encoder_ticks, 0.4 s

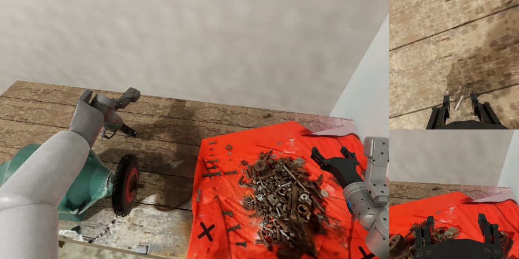R joints 11 10 3 -116 8 52 8, 576 -233 167, 96 13 -25, 14 -99 1, 72. L joints -93 29 130 -29 -97 44 -23, 675 408 15, 46 1 -89, -23 -96 -13, 35. Camera 121 71 710, 66 10 -75, 15 -99 0
2176,2157,2080,733,2142,2642,2136,72,993,2382,3526,1723,940,2543,1785,35

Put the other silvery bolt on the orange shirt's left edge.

2176,2157,2080,733,2142,2642,2136,72,1005,2374,3527,1743,942,2540,1771,9
